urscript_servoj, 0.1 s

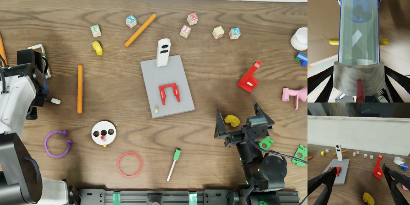R joints 2 1 2 -4 -7 -4, 242 -219 194, 99 16 -6, 17 -98 8, 101. L joints 13 94 61 -59 -53 1, 237 443 144, -19 77 -60, 11 -59 -80, 94. Camera 40 33 856, 32 -3 -95, 0 -100 4
servoj([0.0329, 0.0201, 0.0277, -0.0631, -0.1284, -0.0771]) # right
rq_move(0) # right
servoj([0.2209, 1.6348, 1.0683, -1.0226, -0.9165, 0.0120]) # left
rq_move(17) # left

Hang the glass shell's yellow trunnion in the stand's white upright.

servoj([0.1124, 1.5758, 1.2399, -1.0600, -0.5865, 0.3225]) # left
rq_move(120) # left
